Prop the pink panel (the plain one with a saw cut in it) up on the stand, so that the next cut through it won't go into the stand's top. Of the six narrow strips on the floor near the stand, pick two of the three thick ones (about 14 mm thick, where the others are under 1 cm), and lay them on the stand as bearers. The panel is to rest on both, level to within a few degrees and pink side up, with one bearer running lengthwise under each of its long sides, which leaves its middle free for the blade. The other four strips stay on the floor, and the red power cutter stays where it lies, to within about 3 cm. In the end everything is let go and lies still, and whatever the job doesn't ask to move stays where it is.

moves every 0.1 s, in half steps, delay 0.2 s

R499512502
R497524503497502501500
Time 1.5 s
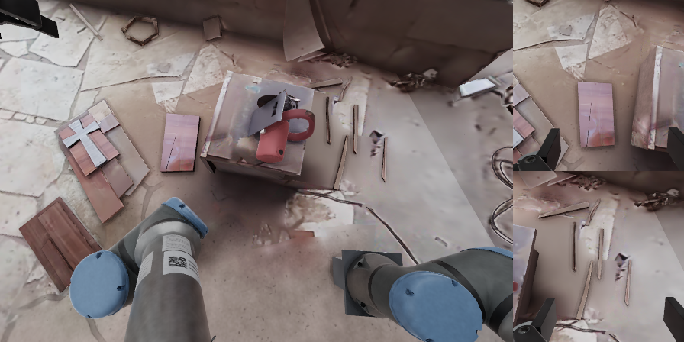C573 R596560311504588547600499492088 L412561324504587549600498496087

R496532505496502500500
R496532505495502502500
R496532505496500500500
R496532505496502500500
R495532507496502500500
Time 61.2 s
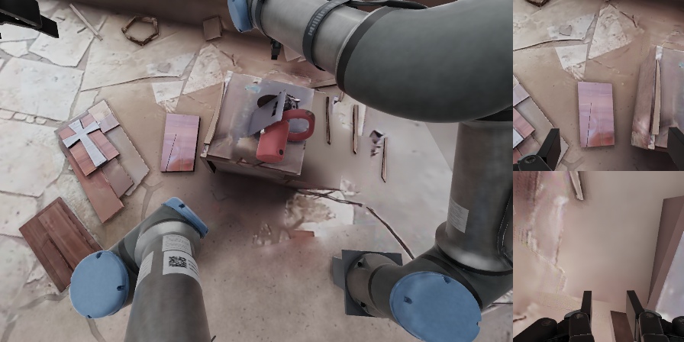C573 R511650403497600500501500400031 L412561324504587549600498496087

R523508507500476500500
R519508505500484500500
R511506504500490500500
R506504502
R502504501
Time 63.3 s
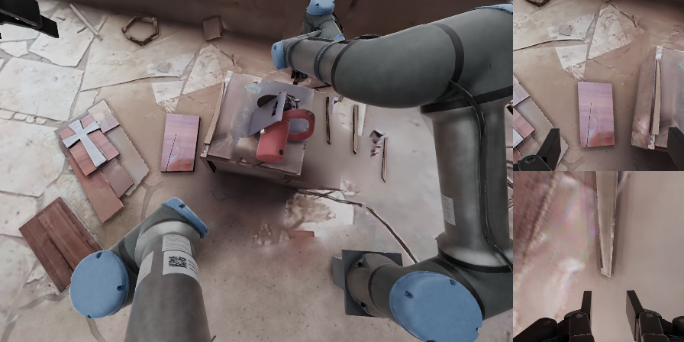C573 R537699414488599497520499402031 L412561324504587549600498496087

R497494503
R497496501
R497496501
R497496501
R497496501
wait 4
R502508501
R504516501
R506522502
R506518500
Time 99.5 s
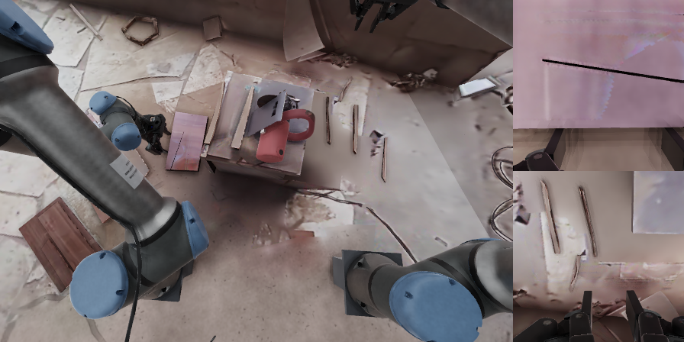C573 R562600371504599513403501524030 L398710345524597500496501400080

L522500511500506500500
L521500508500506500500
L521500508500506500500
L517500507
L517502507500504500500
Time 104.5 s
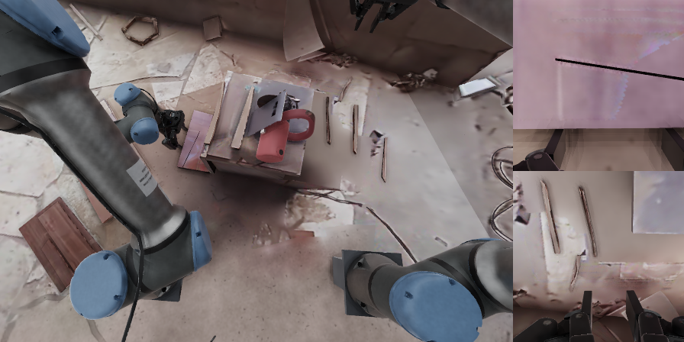C573 R562600371504599513403501524030 L414711350524597497483501401080

hold
L498500499
hold
hold
hold
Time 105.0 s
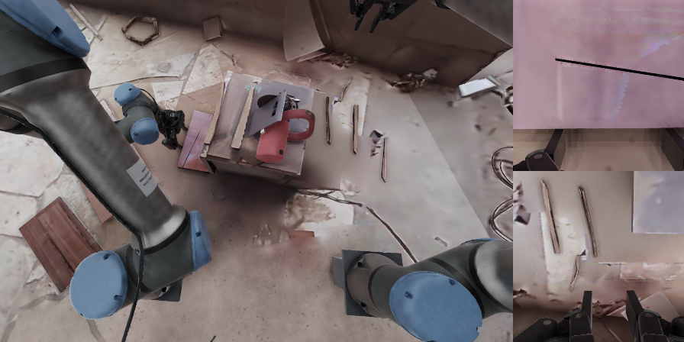C573 R562600371504599513403501524030 L414711350524597497483501401080

hold
L501500498500492500500
L501500496500484500500
L501500498500486500500
L505500498
L507500498
L507500498
L505500498
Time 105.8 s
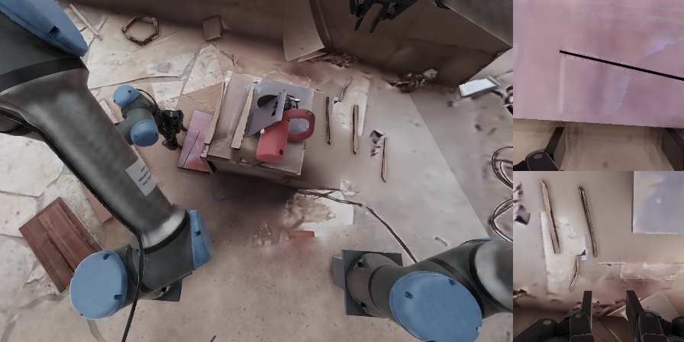C573 R562600371504599513403501524030 L413711350523597499490501401080

L505500498
L507500498
L507500498
L507500498
L505500498
L508500497496500499500
L508498495493500497500
L508498495493500497500
L508496495491500495500
L508496495491500495500
L508496495493500495500
L508498497
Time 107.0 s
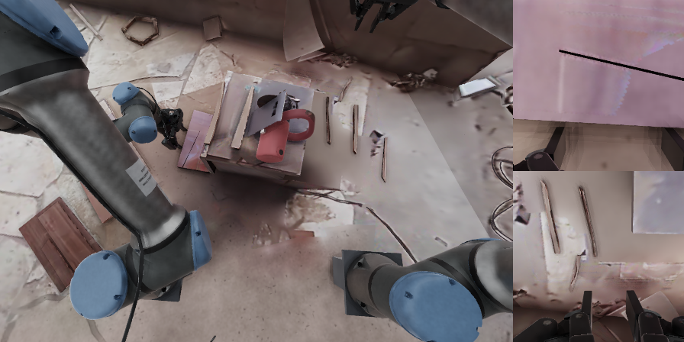C573 R562600371504599513403501524030 L413711350525597495490497401080

L508498497
L506500496
L506500496
L506500496
L506500496
L508500497
L508496497493498497500
L508494497489498496500
L508492495485498494500
L508492495487498495500
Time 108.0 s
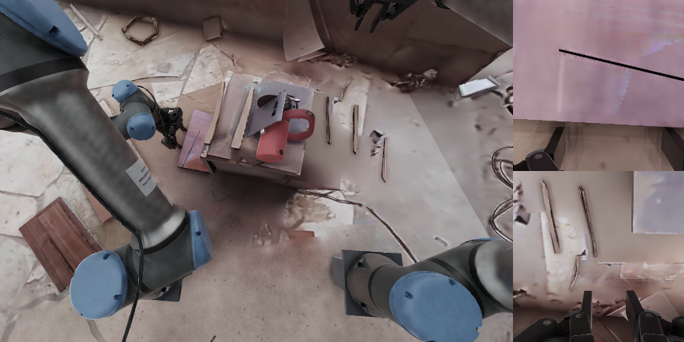C573 R562600371504599513403501524030 L413710350526596491490493401080

L508492495485496494500
L508492495485494494500
L508492495484494492500
L508494495484494492500
L508496495484494492500
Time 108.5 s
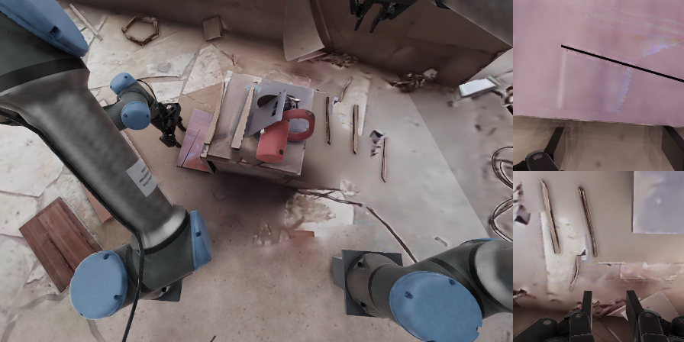C573 R562600371504599513403501524030 L413709349530594482493483402080

L507496494485492494500
L507494494485492494500
L507494492485490494500
L507498494491494496500
L508500497494496498500
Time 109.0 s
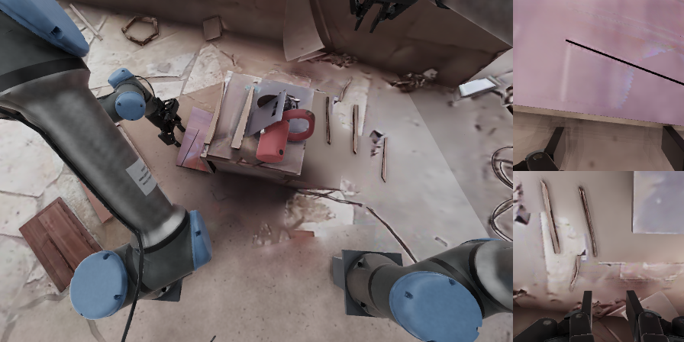C573 R562600371504599513403501524030 L414707348536589473497472404080

L508502497
L508500497
L507500498
L507500498
L508500497
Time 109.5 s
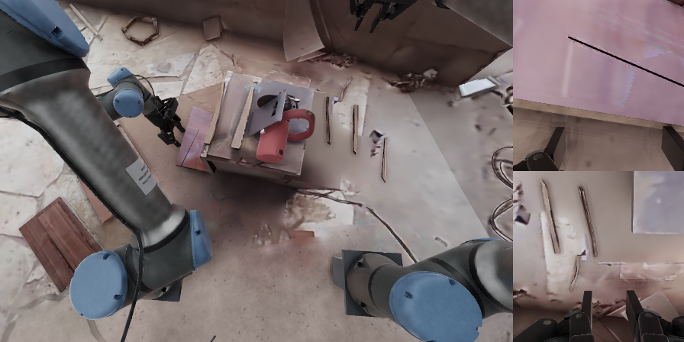C573 R562600371504599513403501524030 L414707348537588471499469405080

L507502498
L507502498
L510500497497504497500
L510500495494510498500
L510500495494510498500
L510502495494510498500
L510502495493508497500
L510502495494508498500
L510500495494508498500
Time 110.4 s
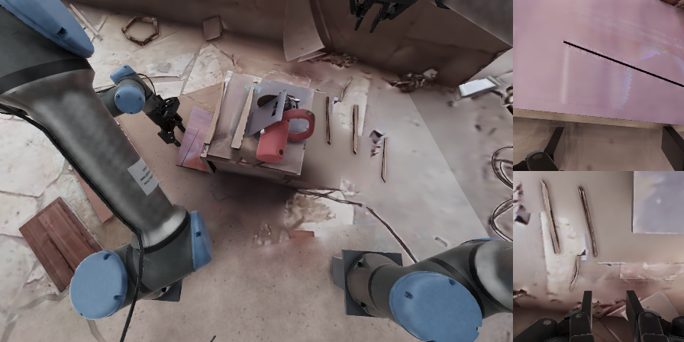C573 R562600371504599513403501524030 L414707348536587466493466406080

L510500495493510497500
L511500494491512496500
L511502494490512498500
L510500495494508498500
L508502497
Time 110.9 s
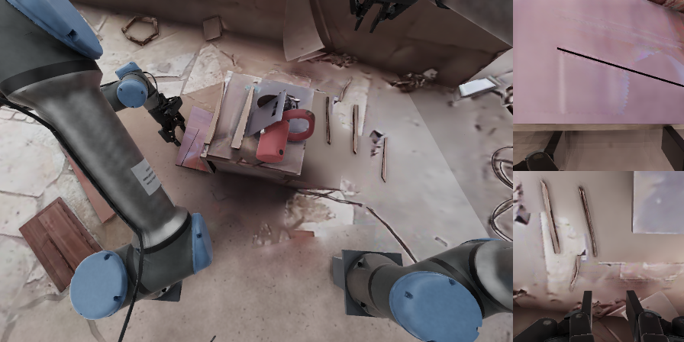C573 R562600371504599513403501524030 L415707347534584459486461409080

L507500498
L507500498
L507500498
L507502498
L507502498
L507500498
L507500498
L507500498
L509496499504502491500
L511492500508504484500
L514488501511506478500
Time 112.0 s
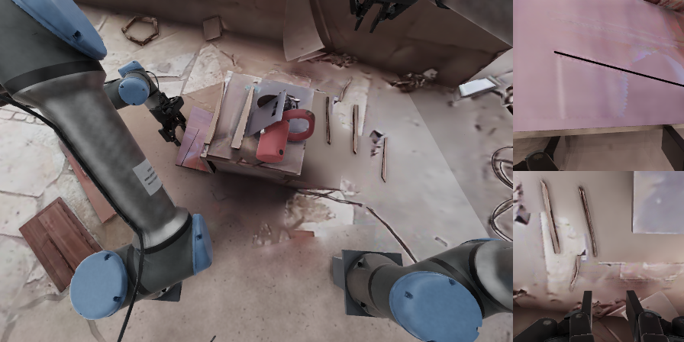C573 R562600371504599513403501524030 L415707347533583456483460410080

L514484501511506478500
L513490501508504486500
L509494499503502493500
L507498498
L507498498
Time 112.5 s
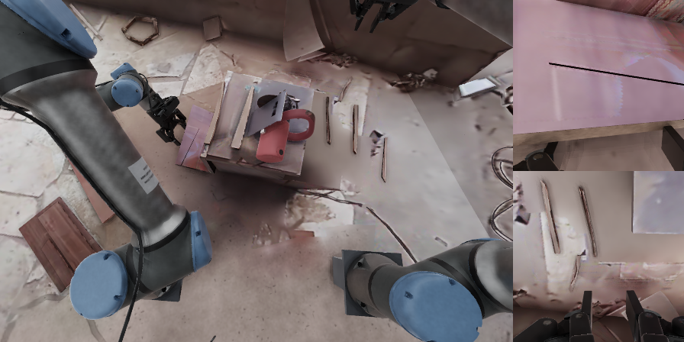C573 R562600371504599513403501524030 L417705348542582461475469408080

L506500500
L504500500
L504500500
L504500500
L504500500
L504494500491498501500
L502488501485496501500
L504484501478494502500
L502484501478494500500
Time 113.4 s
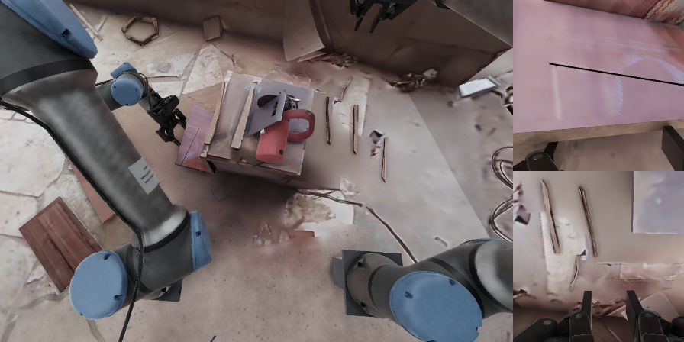C573 R562600371504599513403501524030 L417704348543580458475466409080

L504484501478494502500
L504486501478494500500
L506488502478488502500
L507488503480484501500
L512488502480478501500
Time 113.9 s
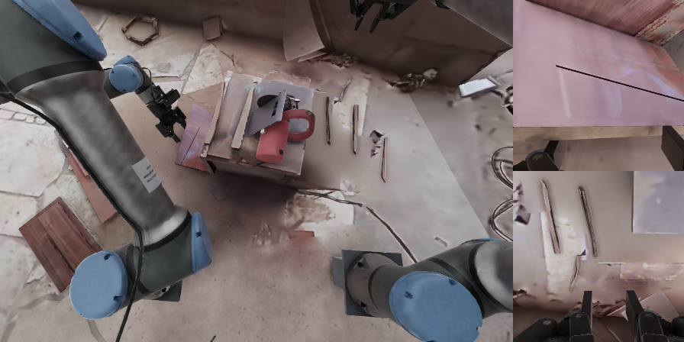C573 R562600371504599513403501524030 L418700348545572447480451415080

L511486504480478501500
L511488504480478503500
L509488504480480503500
L509490504480478503500
L509488504480478501500
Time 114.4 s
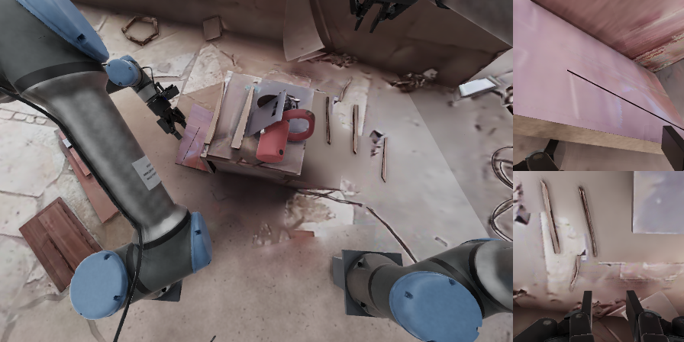C573 R562600371504599513403501524030 L420697348553564444494437422080

L509490505480478501500
L509490505480478501500
L510490506480478503500
L510488506480478503500
L510492508484476502500
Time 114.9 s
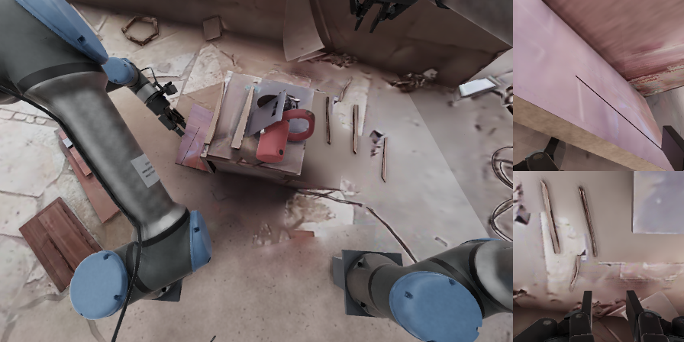C573 R562600371504599513403501524030 L423695349562555444507426434080

L507494509489474502500
L508496507493472502494
L507494509495474502494
L505494510494472504492
L505494510492472503500
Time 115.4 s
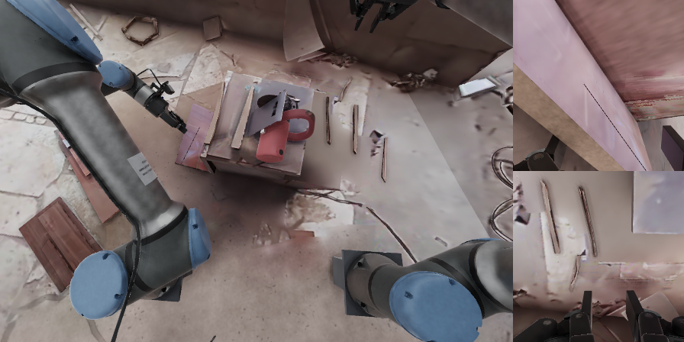C573 R562600371504599513403501524030 L425694351572551452520419445077

L505494510492472503495
L505494510493474502500
L505494510493472502494
L503494510493472502500
L503494510492472503494
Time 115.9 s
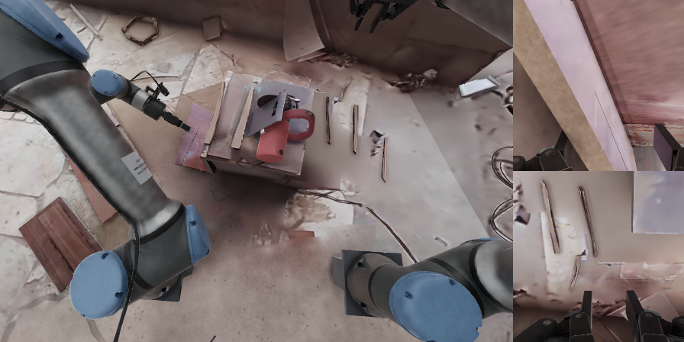C573 R562600371504599513403501524030 L426693353580549466533416456069

L503494510492472503500
L501494509492472503494
L501494509494472504500
L497496507494482504491
L496498505493490502494
